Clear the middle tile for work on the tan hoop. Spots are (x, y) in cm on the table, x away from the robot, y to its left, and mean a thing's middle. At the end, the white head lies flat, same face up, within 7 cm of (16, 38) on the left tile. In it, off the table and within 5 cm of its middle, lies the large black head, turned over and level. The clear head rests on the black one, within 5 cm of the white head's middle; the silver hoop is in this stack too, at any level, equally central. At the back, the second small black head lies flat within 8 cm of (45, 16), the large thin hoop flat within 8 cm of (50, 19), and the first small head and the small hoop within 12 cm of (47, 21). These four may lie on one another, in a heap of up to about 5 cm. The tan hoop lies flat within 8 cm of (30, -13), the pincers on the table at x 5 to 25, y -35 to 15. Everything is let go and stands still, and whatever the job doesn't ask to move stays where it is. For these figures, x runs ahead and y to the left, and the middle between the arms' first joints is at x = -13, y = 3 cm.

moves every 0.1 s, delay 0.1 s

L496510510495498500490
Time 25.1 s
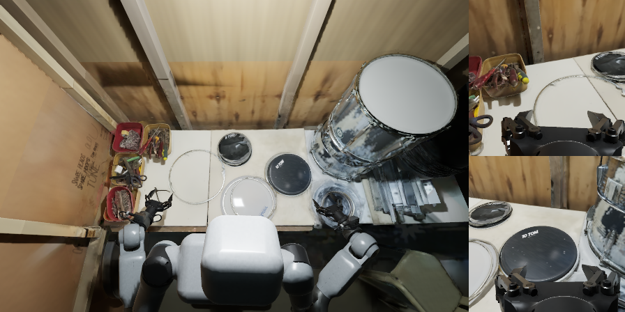C569 R602802310473559576594500534090e565781187 L406799316521558579596502474090e403757172

L492521521490496501490
L490529534487495502476
L489538537483494502481
L486548536478494503472e391437605
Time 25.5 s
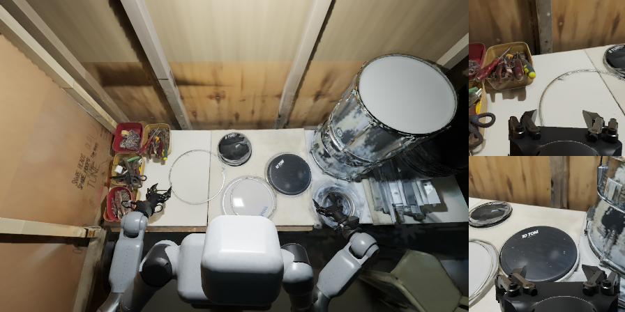C569 R602802310473559576594500534090e565781187 L403806327515567573598499481071e382753187

L482550538477493504480e422451616
L478547541479493505472e452464614
L477541540482493505481
L482540529487494503484e494497569
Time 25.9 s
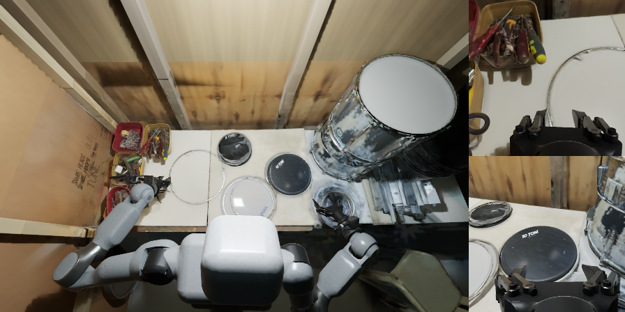C569 R602802310473559576594500534090e565781187 L399823341507585552599497490038e353736227

L484541525490495503492e501505554
L485538518494497503500e503508536
L491532510497499502500e504510520
L497517502
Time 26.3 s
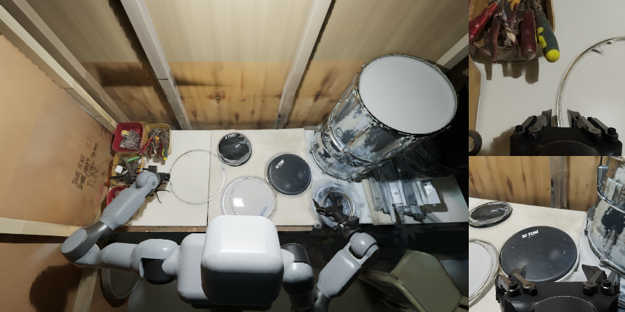C569 R602802310473559576594500534090e565781187 L395839349503591542600500495027e353738245

L499505500
L499500501
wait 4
L500502501
L501505501
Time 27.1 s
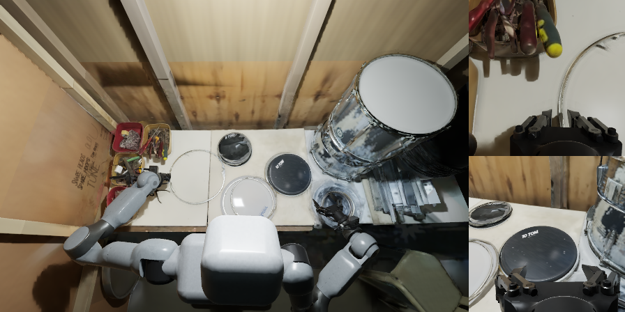C569 R602802310473559576594500534090e565781187 L395840350502591542600500495027e354739247

L502506500
L502505499e498494505
L501505500e498491507
L499505499
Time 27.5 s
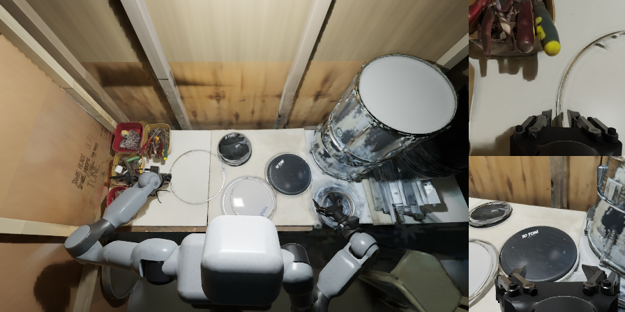C569 R602802310473559576594500534090e565781187 L395843350502591542600500495027e354739248

L499505499
L500505499
L500504500
L501504499e499495505
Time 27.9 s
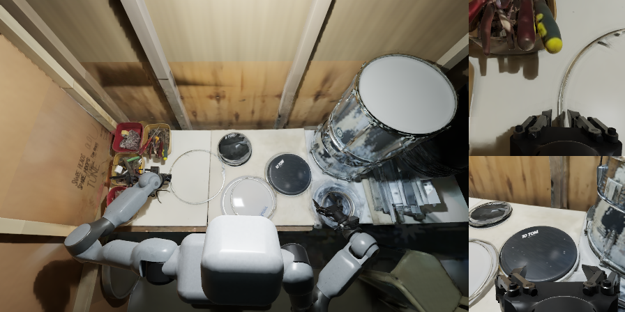C569 R602802310473559576594500534090e565781187 L395844350502591542600500495027e354738249

L500504499e498493505
L499503499
L499503500
L500503500
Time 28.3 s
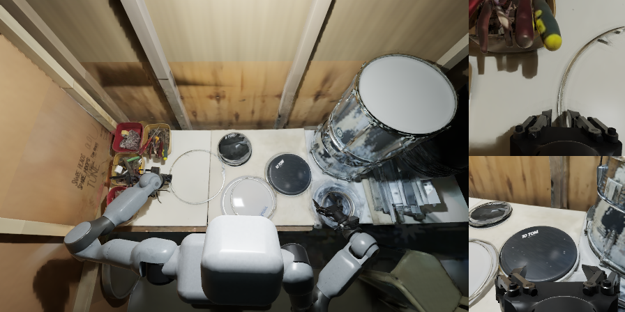C569 R602802310473559576594500534090e565781187 L395845350502591542600500495027e354737251

L501503500
L501503499
L501503499e499494505
L501504499e499493506
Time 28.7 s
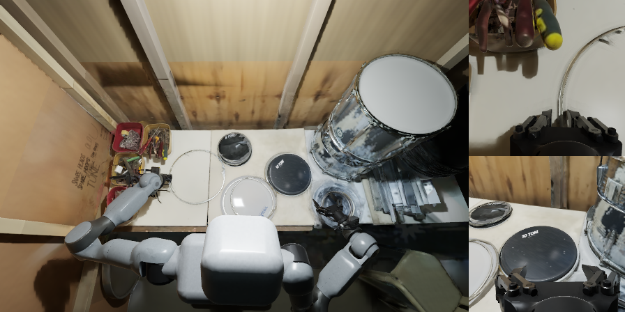C569 R602802310473559576594500534090e565781187 L395846350502591542600500495027e354737251

L500500500
L500500500
hold
hold
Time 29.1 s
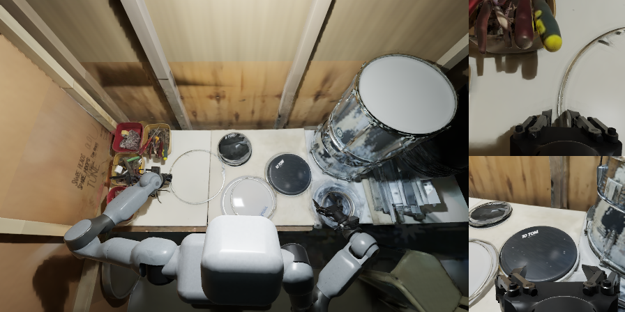C569 R602802310473559576594500534090e565781187 L395846351502591542600500495026e354736253

hold
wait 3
L500500500501500500474
L500500500501500500474
L500501499500500500484
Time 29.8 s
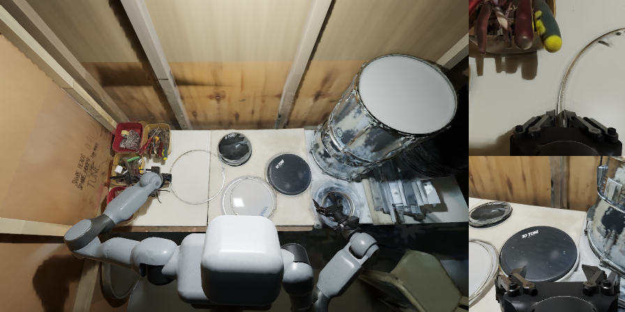C569 R602802310473559576594500534090e565781187 L395846351502590543600500495006e354736253

L500500499500500500495
L500500499500500500495
L500500499500500500495
L500501499
hold
L499492498
L498483497
L501473500
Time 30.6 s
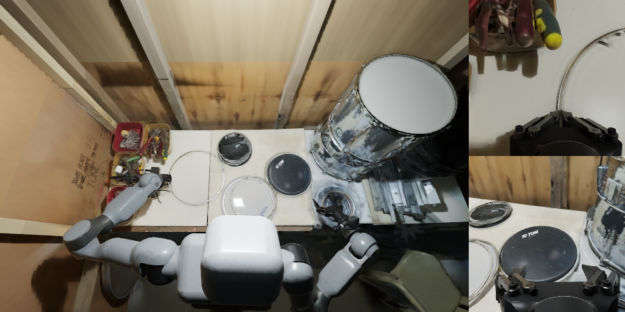C569 R602802310473559576594500534090e565781187 L395845349502591542600500495006e353734252

L506467505
L508469507
L508473507
L505483506
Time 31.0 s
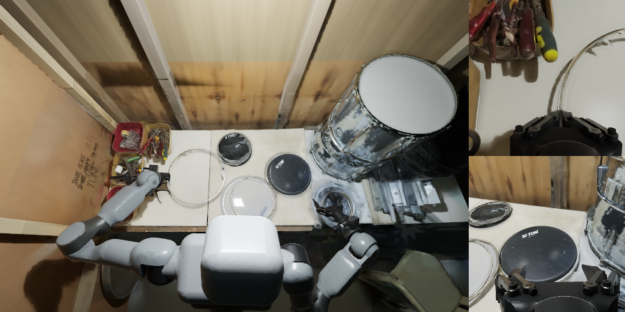C569 R602802310473559576594500534090e565781187 L396835349502591542600500495006e352730250

L502492505e499494502
L500497503e499495502
L500497503
L501497503
